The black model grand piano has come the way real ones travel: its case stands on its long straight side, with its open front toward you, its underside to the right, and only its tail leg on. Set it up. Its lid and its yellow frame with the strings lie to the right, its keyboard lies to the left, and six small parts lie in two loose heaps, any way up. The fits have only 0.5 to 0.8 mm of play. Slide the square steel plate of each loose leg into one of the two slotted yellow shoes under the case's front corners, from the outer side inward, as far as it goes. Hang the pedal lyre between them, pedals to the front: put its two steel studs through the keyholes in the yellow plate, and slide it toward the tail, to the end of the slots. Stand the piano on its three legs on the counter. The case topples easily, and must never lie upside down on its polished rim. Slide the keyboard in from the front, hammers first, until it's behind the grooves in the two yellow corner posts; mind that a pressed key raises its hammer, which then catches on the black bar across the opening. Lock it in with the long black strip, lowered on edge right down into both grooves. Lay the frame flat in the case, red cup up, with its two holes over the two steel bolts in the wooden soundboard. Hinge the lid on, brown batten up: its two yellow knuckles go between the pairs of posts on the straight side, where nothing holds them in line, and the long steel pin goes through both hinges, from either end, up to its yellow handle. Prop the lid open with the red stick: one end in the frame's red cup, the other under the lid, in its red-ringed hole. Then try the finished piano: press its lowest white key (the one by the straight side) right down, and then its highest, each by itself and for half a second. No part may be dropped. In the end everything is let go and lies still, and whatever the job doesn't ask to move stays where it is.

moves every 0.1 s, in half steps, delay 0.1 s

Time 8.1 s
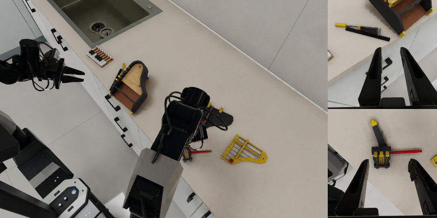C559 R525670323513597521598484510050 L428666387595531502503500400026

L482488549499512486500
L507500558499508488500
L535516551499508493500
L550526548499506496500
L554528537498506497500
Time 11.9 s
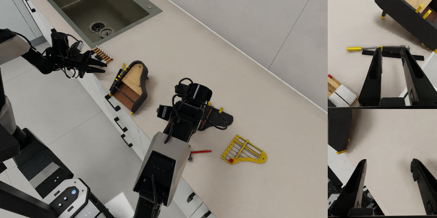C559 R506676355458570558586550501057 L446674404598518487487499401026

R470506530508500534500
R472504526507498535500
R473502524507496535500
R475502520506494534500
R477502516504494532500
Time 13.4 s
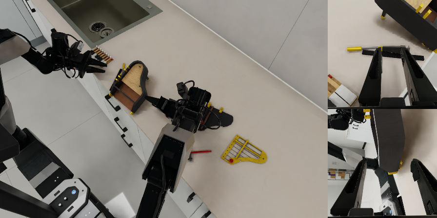C559 R491672363419523555537591517057 L446674404598518487487499401026

R500506500
hold
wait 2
R494502505
R487506510499502498500
R478510514
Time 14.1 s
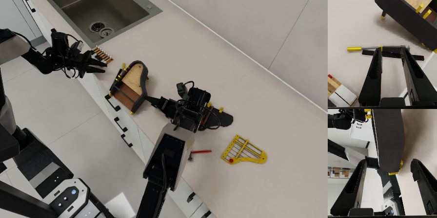C559 R491673365419522555536592517057 L446674404598518487487499401026

R473512514498498497500
R476510511
R486506508
R489508509
R490508510
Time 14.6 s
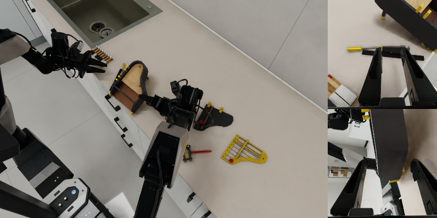C559 R486675367419523554537591516057 L446674404598518487487499401026

R487508510
R486510508
R491508505
R492508503
R494508505
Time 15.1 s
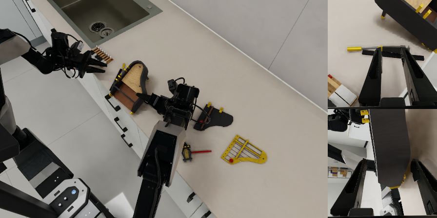C559 R484675369419523554537591517057 L446674404598518487487499401026

R495508504
R496506501
R500504500
hold
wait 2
R500502500500502500460
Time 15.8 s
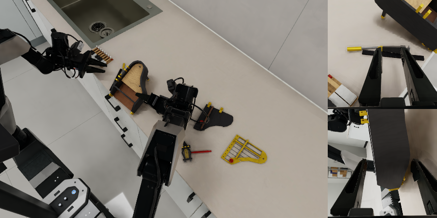C559 R483676369419523554537591517057 L446674404598518487487499401026

R500502500500500500460
R499502498500500500460
R499500498500500500460
R498498501500500500460
R498500501500500500460
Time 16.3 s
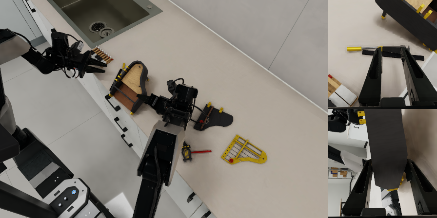C559 R483676369419523554537591516040 L446674404598518487487499401026

R498488501
R500478500
R500462500
R500446500
R500444500
R501446502509498498490
R500462500509498498490
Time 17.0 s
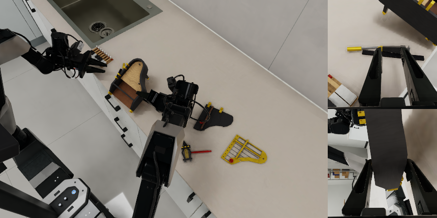C559 R483671369420526554537592512040 L446674404598518487487499401026

R498476501507498499490
R498482501507500499490
R498484501507500499490
R499484498506498501490
R499482498
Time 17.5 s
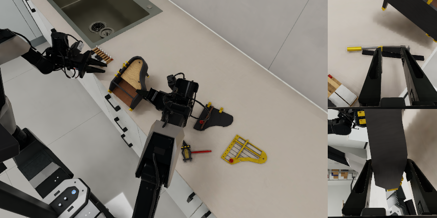C559 R483670369420526554538592513040 L446674404598518487487499401026

R500484500
R500490500
R500494500
hold
hold
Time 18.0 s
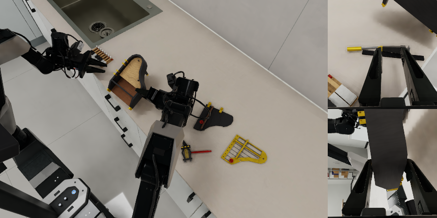C559 R483668369419524554537592515040 L446674404598518487487499401026

hold
R509496498497504500490 L505498496506500501500
R516494498494508502490 L509496493512498499500
R528484494485518507490 L522490483523498500500
R540476489478526507490 L529486475533496500500
R545468483478530507490 L531480468534496499500
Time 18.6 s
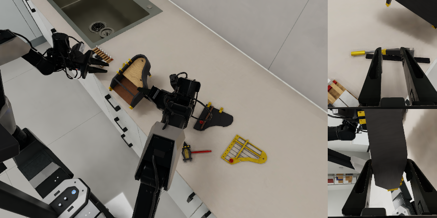C559 R487665369424527559535594502040 L450673403598520494491514401026

R544464481480532510490 L531480466534498499500
R543464480481532512490 L530480467537498499500
R544466479481532512490 L529478465537496499500
R543468477483532513490 L526476465536496500500
R541468478484532512490 L522474463534496499500
